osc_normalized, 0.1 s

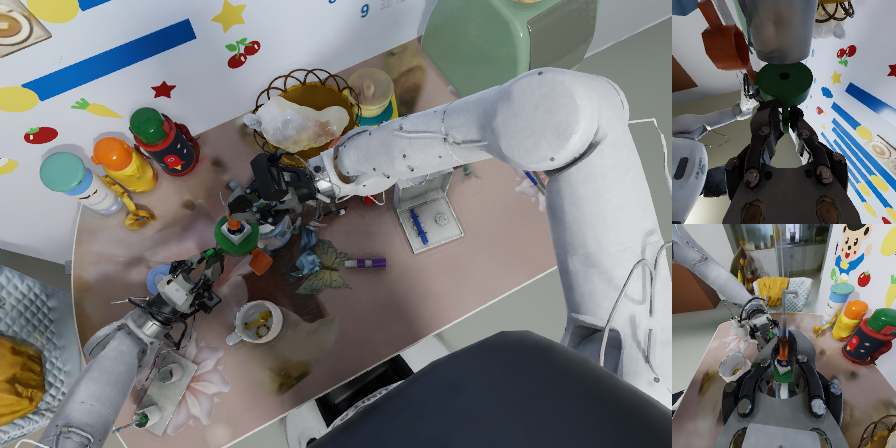R 473 20 249, 22 97 -10, 97 -23 -6, 10. L 455 99 156, 25 -96 8, 97 26 1, 9. Camera 213 -20 914, 22 -14 -97, -54 -84 0

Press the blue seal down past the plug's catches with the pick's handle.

[0.000, 0.000, 0.000, 0.000, 0.000, 0.000, 1.00, -0.001, 0.000, 0.002, 0.000, 0.000, 0.000, 1.00]
